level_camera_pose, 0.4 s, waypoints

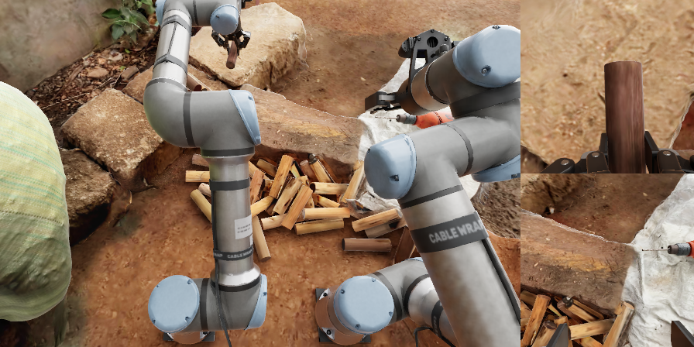R 295 524 472, 1 87 50, 100 -1 -1, 88. L -97 759 967, 2 98 18, 99 0 -11, 33. Camera 964, 0 86 50, 100 0 0
R574631368501587550600499499088 L476690492502598518599500489033

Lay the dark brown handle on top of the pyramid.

L453673470491598516590501543000
